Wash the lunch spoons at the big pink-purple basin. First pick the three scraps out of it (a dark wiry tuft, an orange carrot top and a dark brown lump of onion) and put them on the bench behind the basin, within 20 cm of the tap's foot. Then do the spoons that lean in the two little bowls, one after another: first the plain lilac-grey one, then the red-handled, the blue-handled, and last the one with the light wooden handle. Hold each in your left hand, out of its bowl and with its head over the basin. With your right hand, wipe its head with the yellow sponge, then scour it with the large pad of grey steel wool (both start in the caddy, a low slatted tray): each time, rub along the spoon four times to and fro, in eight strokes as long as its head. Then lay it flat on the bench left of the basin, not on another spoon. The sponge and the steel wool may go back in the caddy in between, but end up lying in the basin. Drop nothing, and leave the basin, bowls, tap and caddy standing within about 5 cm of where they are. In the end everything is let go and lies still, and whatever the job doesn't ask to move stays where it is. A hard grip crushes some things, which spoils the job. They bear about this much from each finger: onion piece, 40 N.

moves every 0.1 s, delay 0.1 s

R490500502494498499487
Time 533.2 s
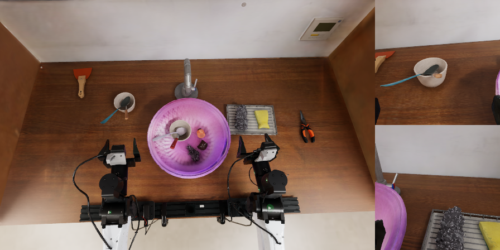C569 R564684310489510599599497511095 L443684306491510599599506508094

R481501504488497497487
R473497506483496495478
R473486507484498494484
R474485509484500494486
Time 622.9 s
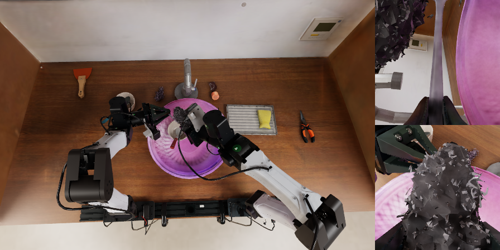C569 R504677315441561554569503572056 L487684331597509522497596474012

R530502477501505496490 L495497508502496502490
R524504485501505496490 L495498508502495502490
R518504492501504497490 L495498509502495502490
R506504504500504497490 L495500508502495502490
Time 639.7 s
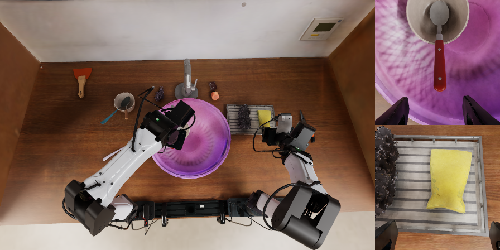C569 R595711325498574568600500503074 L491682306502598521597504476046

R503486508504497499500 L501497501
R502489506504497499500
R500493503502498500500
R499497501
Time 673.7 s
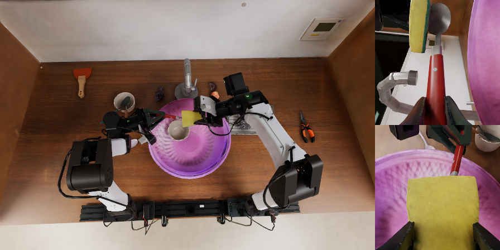C569 R508679324422563499495494600044 L482683330596498528506599487016

R471501502495499503490 L504499497
R489500499495499503490 L504499496
R502499497496499503490 L504499496
R515498495497498503490 L504499497
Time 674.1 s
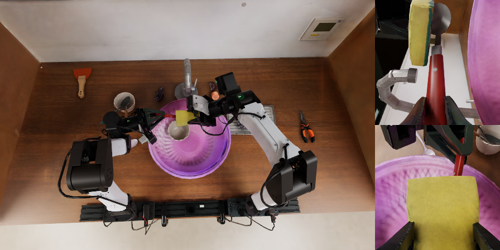C569 R505680324422563499495497600044 L482683330596498529506599486016

R525497492498498504490 L503499497
R530496494500498503490 L499499499
R532497496502499502490 L495499501
R525499499503499502490 L494499503
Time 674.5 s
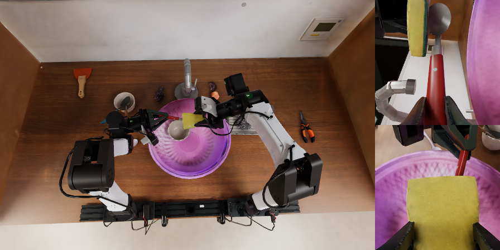C569 R515678321421561496496500600044 L485683328597498524506599486016

R514500498503498502490 L494499503
R497501500502498502490 L494499504
R485502502 L496499504
R472503504 L497499504
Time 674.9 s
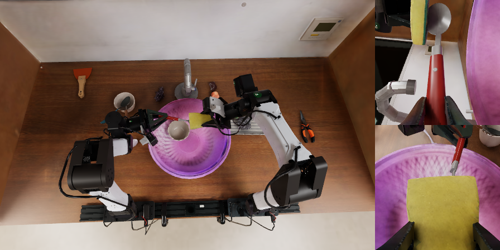C569 R517678322420560498495497600044 L484683328597498524506599487016

R463504505 L499499503
R458504502495499500490 L504499501
R456503502493499501490 L505499499
R464502503494499502490 L504500499
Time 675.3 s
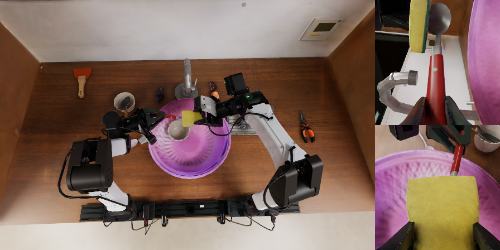C569 R508679324422562500495494600044 L482683330596498529506599487016

R471501502494499503490 L504500497
R482495500495499503490 L504500496
R488491499496499503490 L504500496
R497475498497498504490 L504500497
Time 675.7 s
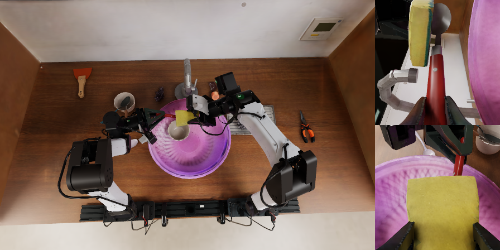C569 R505679324423564498496498600044 L482683330596498528506599487016

R504459496498498504490 L504500496
R499461499501497506490 L500501498
R494468505505497508490 L498505500
R490474504505496509490 L498507500
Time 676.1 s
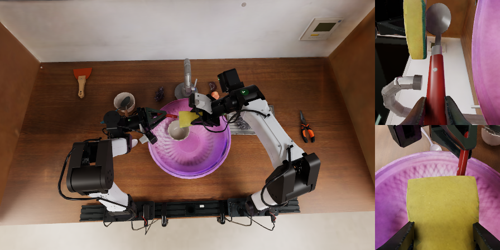C569 R508676322426567496498503600044 L483681329597497526506599489016

R489475502504496510490 L498507500
R488475502504496510490 L498507500
R488475502504496510490 L499507500
R488478501503496510490 L500507499
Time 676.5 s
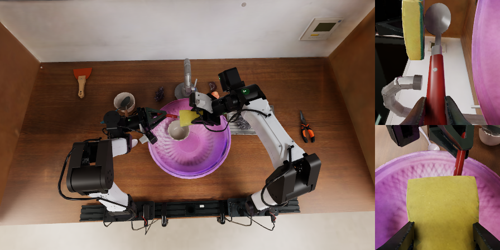C569 R508674323426567498497500600044 L483681329597497526506599489016

R490483498501496509490 L500507499
R492489497499497507490 L500507499
R494492497499498505490 L500506499
R496496498499498503490 L500504499
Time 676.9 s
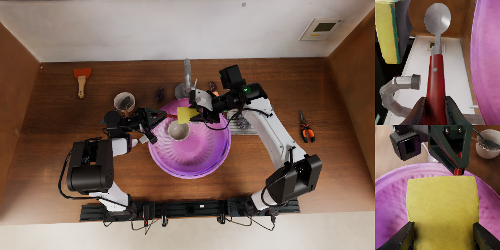C569 R506670323422562497495499600044 L483682329597497526506599487016

R497499499 L500503499
hold
R499503500
R500503500
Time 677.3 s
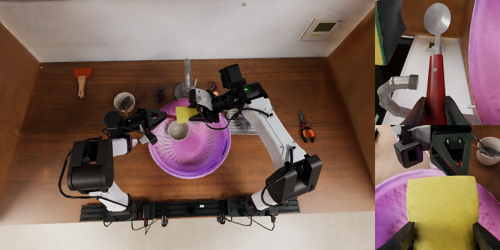C569 R505669323421561496494499600044 L483683329597498526506599487016

R501502500
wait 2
R515501503500506499490
R530502506500512499490
R531502505499512499490
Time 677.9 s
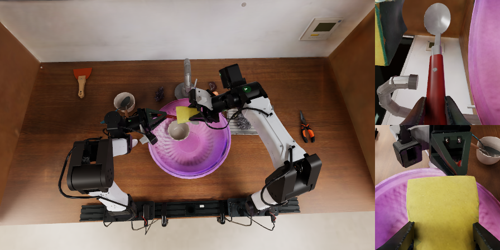C569 R508670325420561498497499600044 L483683329596498526506599487016

R537500502499514499490
R540499502499516499490
R546500503499518498490
R547500504499519498490
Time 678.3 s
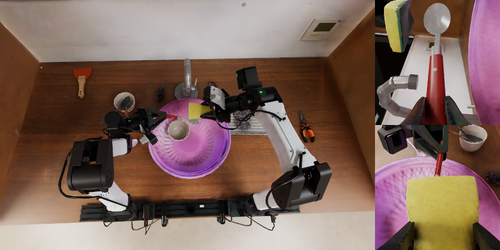C569 R520669327421560510512499599044 L483683329596498526506599487016

R547501504498519498490
R547503504498520498490
R547504504498520498490
R547504503498520498490
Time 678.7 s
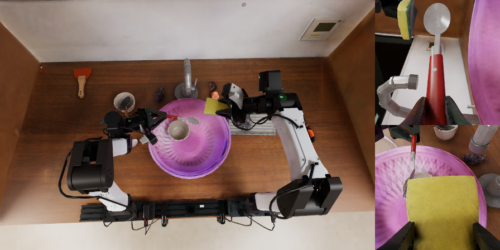C569 R537669330425561527533499594044 L483683329596498526506599487016

R546503503498519498490
R546505503498519498490
R546506503498520498490
R545507502497520498490
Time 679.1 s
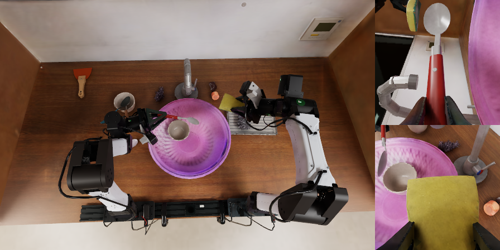C569 R549669333431561539548499588044 L483683329596498526506599487016

R544510501497520498490
R544514502497521498490
R538516500497520499490
R536521499496520499490
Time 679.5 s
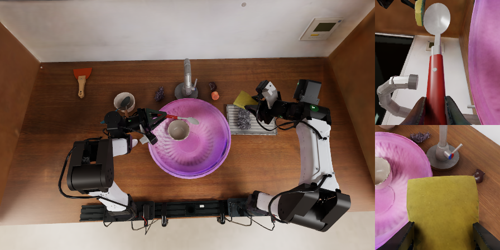C569 R563672336440561551564498577044 L483683329596498526506599487016

R536526499496522500490
R533525498495520500490
R530531496494521500490
R529534498496522500490
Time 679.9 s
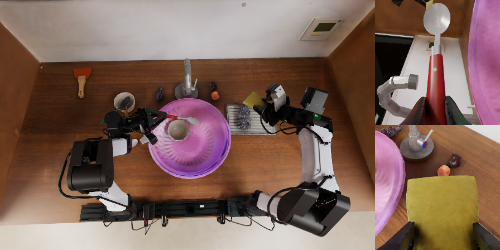C569 R573678338450561561576497565044 L483683329596498526506599487016

R527536496495522501490
R526539494494522501490
R525541495495523501490
R525544495495523501490
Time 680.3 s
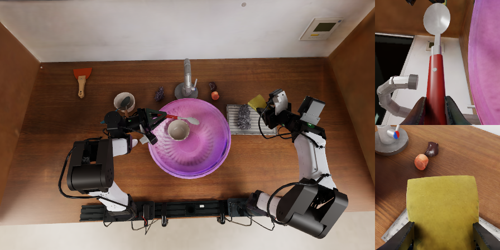C569 R580691340464561571587496549044 L483683329596498526506599487016

R525546494494524502490
R526548494493524502490
R526553494492524503490
R527556493492525503490
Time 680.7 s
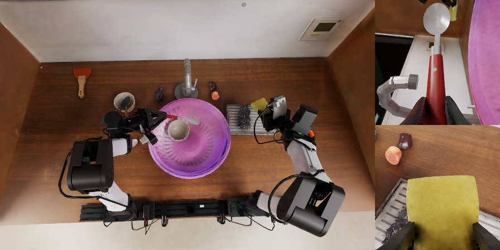C569 R585700342475560576594495534043 L483683329596498526506599487016

R527556492492525503490
R526553491492524503490
R521550490492521503490
R518547489493517502490
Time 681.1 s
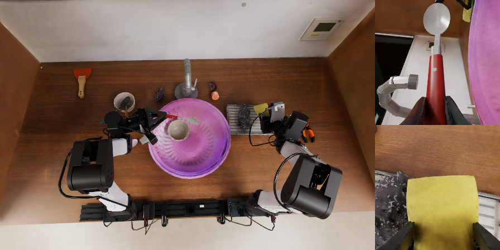C569 R592716343490561578599497515043 L483683329596498526506599487016

R512545488494513502490
R508544487495510502490
R505532487495508502490
R504521487495506502490
